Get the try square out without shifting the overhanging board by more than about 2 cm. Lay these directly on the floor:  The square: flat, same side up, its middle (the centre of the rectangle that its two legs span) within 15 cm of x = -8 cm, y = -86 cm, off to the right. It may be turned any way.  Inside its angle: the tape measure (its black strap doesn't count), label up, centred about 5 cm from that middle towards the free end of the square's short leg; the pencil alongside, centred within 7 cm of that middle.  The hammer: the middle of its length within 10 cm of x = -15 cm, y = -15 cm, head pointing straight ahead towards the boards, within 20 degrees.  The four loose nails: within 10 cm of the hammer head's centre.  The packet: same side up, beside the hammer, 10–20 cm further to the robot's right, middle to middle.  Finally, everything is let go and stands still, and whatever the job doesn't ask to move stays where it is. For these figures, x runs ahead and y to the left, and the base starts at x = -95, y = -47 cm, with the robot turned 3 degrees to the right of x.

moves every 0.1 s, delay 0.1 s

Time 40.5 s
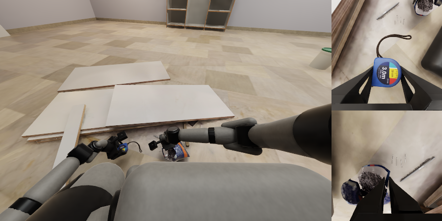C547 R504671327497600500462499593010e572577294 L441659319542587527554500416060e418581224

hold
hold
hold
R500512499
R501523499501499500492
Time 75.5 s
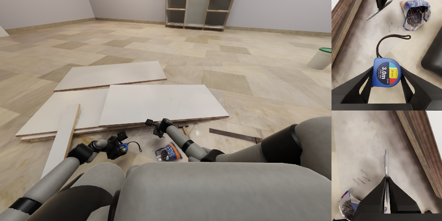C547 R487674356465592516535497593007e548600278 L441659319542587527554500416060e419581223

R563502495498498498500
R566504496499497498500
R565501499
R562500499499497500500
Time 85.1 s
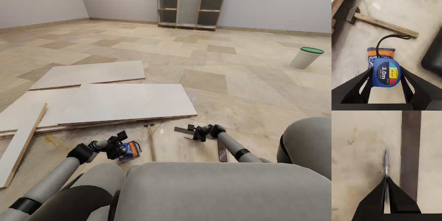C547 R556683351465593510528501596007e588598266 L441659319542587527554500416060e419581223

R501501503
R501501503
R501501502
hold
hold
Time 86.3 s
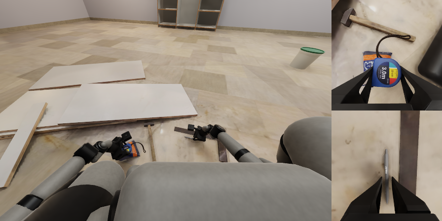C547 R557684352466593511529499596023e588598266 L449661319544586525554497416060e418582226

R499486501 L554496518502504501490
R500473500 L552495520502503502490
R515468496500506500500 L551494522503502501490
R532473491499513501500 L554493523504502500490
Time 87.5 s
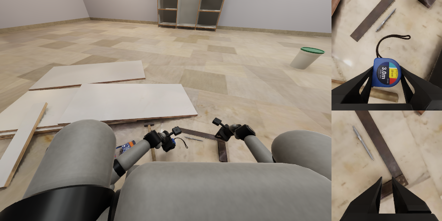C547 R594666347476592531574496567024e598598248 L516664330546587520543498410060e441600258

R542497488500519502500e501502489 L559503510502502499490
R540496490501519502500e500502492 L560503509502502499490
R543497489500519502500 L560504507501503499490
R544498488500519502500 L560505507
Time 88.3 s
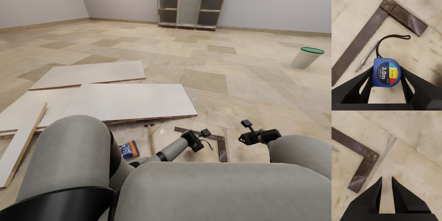C547 R630662338493591541598498521024e596600243 L559672332547587516537497407060e475605271

R508497501501505502500 L518498506
R502498502 L510496504
R497501501
R497501501
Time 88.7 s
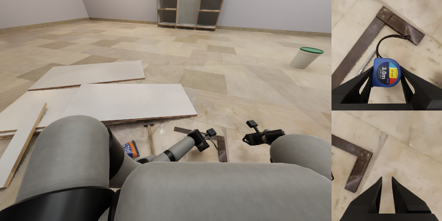C547 R635661338495591542599498515024e596600244 L566671333547586516537498407060e482604272

R497501501
R498501501
hold
hold
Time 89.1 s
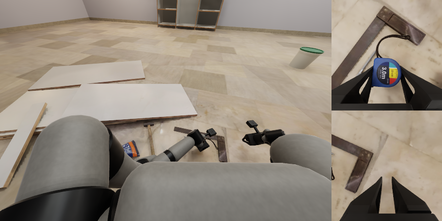C547 R634661338495591542599499514024e596600244 L566671333547586517537498407060e482604273

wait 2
L503513503500502500490
L505525506
L502527504
L501520504
L502512501
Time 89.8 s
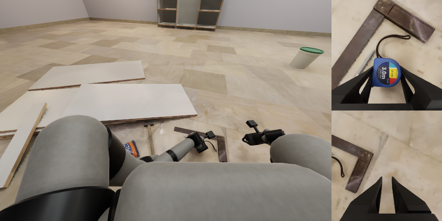C547 R634661338495591542599499514024e596600244 L566680334547587516534499406060e485603274

L503507502
L500505500
L499503499
L499502499
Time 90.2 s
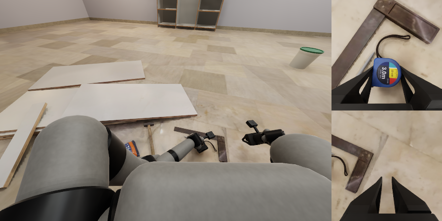C547 R634661338495591542599499514024e596600244 L568682335548586517534500406060e487602275

L498504499
L498504499
L499502499
hold
L499502499
L498502500
L499502500
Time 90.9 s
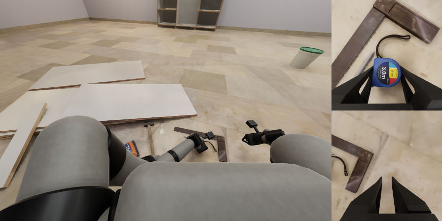C547 R634661338495591542599499514024e596600244 L567682335548586517535499406060e487602275

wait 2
L500500500500501500520
L500500500500501500520
L500501500500500500518
hold
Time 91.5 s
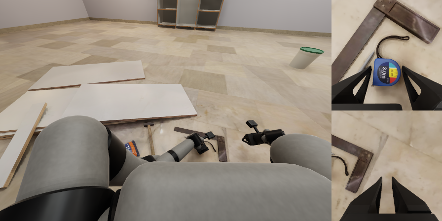C547 R634661338495591542599499514024e596600244 L567682335548586517535499406076e487602274

hold
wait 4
L497486499
L495471498
L479467503498497502500
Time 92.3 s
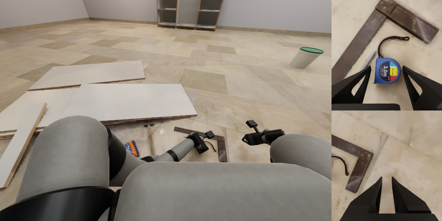C547 R634661338495591542599499514024e596600244 L567678335548586518535500406077e485603274

L462471509496493506500
L446487518494488510500
L443498522493486511500
L440503524493485511500
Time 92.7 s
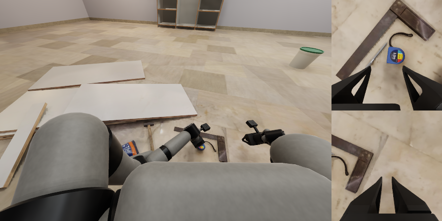C547 R634661338495591542599499514024e596600244 L550668342536592518549498413077e477602276

L441503522493485510500
L442501522494482508500
L443500522495480507500
L442502518497477506500
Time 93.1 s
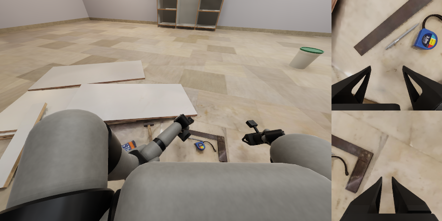C547 R634661338495591542599499514024e596600244 L529669350522596517566498425077e475601279

L442503517498475505500
L447504512499474502500
L454505507500474500500
L457505506502474500500
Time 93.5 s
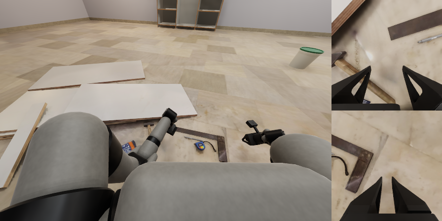C547 R634661338495591542599499514024e596600244 L506669358511597521588500453077e476603277

L459505505502474500500
L462505504503474498500
L462504505503474498500
L463503507503474499500
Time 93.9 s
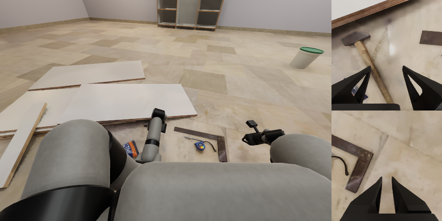C547 R634661338495591542599499514024e596600244 L487671361502597526599501489077e483605273

L465502508504475499500
L475501507503481498500e516494508
L482503503502486498500
L493502502501493499500
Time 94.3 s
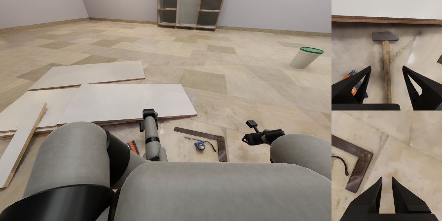C547 R634661338495591542599499514024e596600244 L472671363493595529598500521077e491604275

L500498504
L504498504
L502499503
L502499503
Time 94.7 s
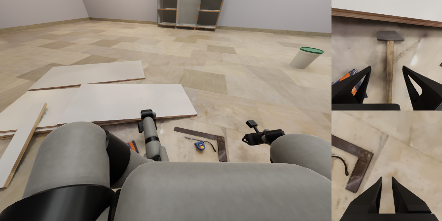C547 R634661338495591542599499514024e596600244 L471672363493595529597500525077e492603276

L502499502
L502500502
hold
hold
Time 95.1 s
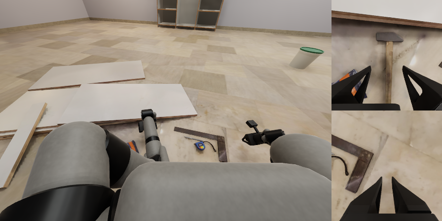C547 R634661338495591542599499514024e596600244 L471672364493595530597500525077e492603276

hold
hold
L502509505500501500471
L504518511500501500471
L503521508500500500483
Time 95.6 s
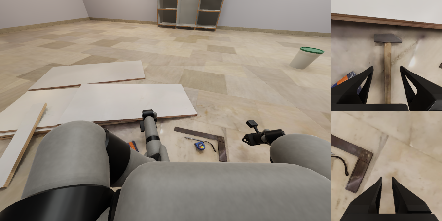C547 R634661338495591542599499514024e596600244 L472674365493595530597500524056e492602277

L500518504
L500516501
L499516499
L499515499
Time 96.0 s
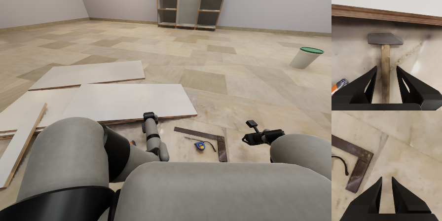C547 R634661338495591542599499514024e596600244 L473681367493595530597500523047e492600281

L498514499
L497508500
L497503499
L497500500
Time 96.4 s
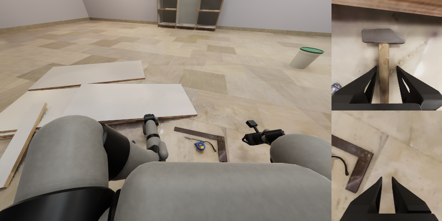C547 R634661338495591542599499514024e596600244 L474685367493595530597499523047e491599283

L497502499
L497502498
L496502499
L498502499
L497502499
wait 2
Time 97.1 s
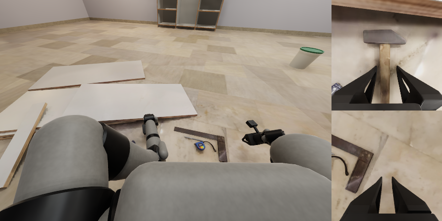C547 R634661338495591542599499514024e596600244 L473685367493595530597500524047e491599283

hold
hold
L500501500500500500460
L500501500500500500460
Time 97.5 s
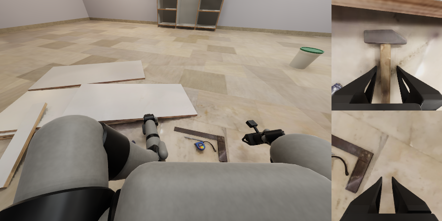C547 R634661338495591542599499514024e596600244 L473685367493595530597500524041e491599283

L500501499500500499467
L501500500500501499480
L501501499499501500480
L501502499499500500480
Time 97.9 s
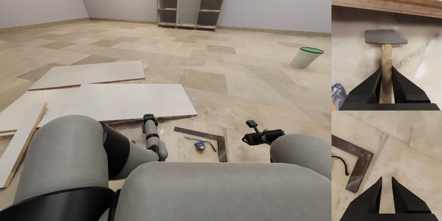C547 R634661338495591542599499514024e596600244 L473685367493595530597500524022e491599283

hold
hold
L501487499
L500473497
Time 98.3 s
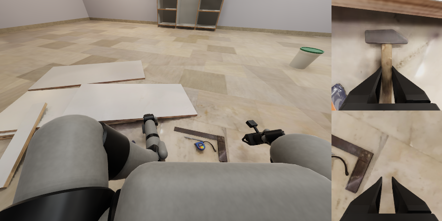C547 R634661338495591542599499514024e596600244 L473685367493595530597500524022e491599282

L497461499
L494456500502502500490
L475462498502506500490
L456473494502509501490
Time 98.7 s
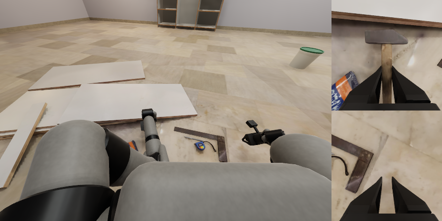C547 R634661338495591542599499514024e596600244 L472671365496595529598498521022e489603277

L441485488500510502490
L436487490501511503490
L442486491502510502490
L443487488502508502490
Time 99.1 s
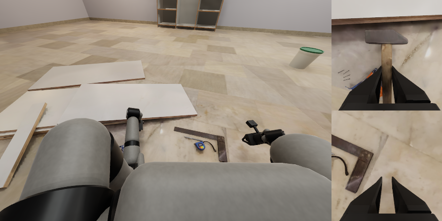C547 R634661338495591542599499514024e596600244 L451667359499596528600498509022e468607270

L444491481502505501490
L443496474
L445499471
L449501470500502501490
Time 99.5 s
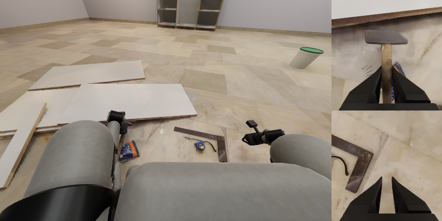C547 R634661338495591542599499514024e596600244 L429664350501595530600498503022e451605261

L451504473
L449507473
L454519471
L458528470
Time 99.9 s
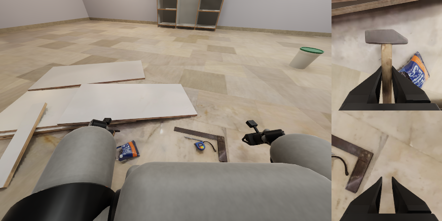C547 R634661338495591542599499514024e596600244 L409667339500595530600499502022e442604252

L472532478
L482531487e498500499
L493523499e500500505
L496518504
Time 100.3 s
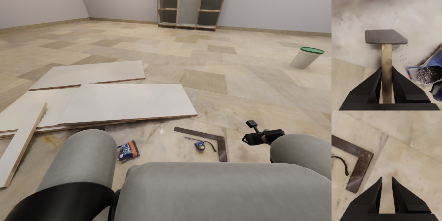C547 R634661338495591542599499514024e596600244 L400681329501596528600498502022e441604248

L498507510
L499502511503501501490
L499500508
L499499506
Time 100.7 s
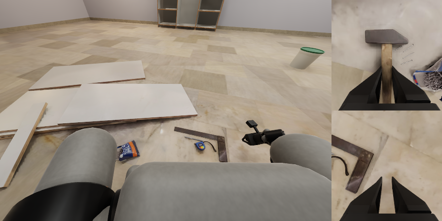C547 R634661338495591542599499514024e596600244 L399685330501596529600498501022e441604250

L499498505
L499498504
L500498504
L500499504
L500499504
L499498503
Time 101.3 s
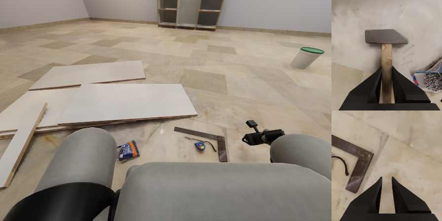C547 R634661338495591542599499514024e596600244 L399685330501595530600498501022e441604250

L499499502
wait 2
L499500501500500500522
L500500501500500500522
L500501500500500500520
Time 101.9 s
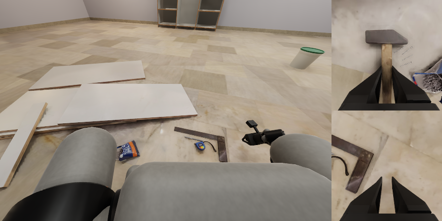C547 R634661338495591542599499514024e596600244 L399684332501595531600499501031e441604251

L501504495
L501505493
L500504495
L500504495
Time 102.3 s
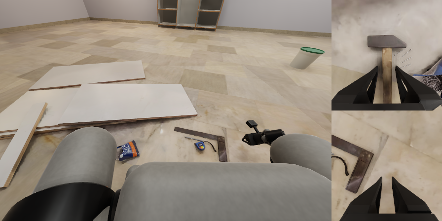C547 R634661338495591542599499514024e596600244 L399683333501595532600499500042e441604251

L500503497
L500502498
L500489496
L500476494
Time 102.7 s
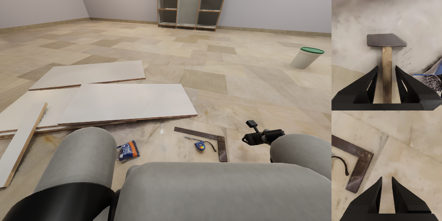C547 R634661338495591542599499514024e596600244 L399683332501595531600499501042e441604250

L499463492
L500458492
L501466492
L501476493
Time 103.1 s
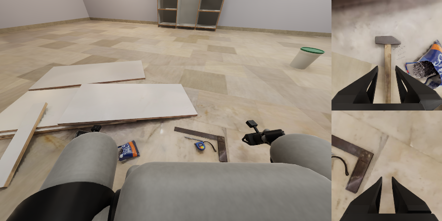C547 R634661338495591542599499514024e596600244 L398668330500595532600500501042e438603244

L503491495
L502499498
L503502499
L503502499
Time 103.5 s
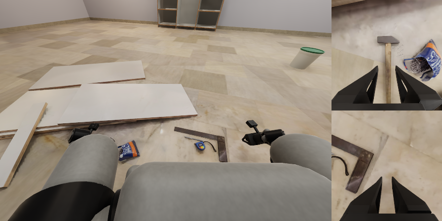C547 R634661338495591542599499514024e596600244 L398664328500595532600500501042e436601242

L503502499
L503501500
L502501500
hold
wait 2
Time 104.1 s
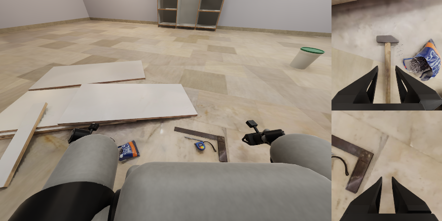C547 R634661338495591542599499514024e596600244 L398664328500595531600500501042e436601241

hold
hold
hold
hold
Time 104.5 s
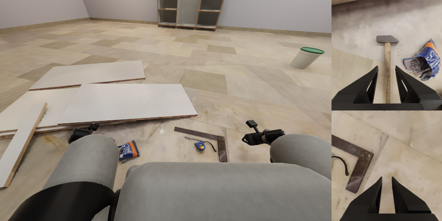C547 R634661338495591542599499514024e596600244 L398664328500595531600500501042e436601241

hold
hold
hold
hold
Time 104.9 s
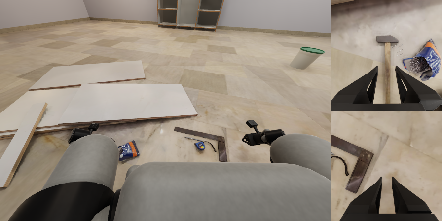C547 R634661338495591542599499514024e596600244 L398664328500595531600499501042e436601241

hold
hold
hold
hold
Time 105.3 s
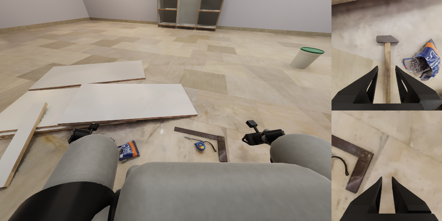C547 R634661338495591542599499514024e596600244 L398664328500595531600499501042e436601241

done
